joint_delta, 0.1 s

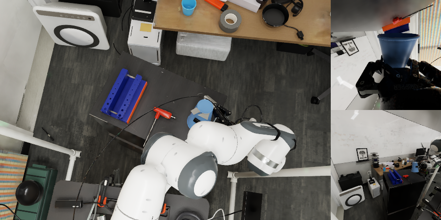R joints -10 66 -44 -99 100 50 -140, 523 -173 124, 42 91 1, -87 40 30, 74. Camera 244 -86 1257, 23 4 -97, 16 -99 0

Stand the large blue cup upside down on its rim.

R486545518530536488372459
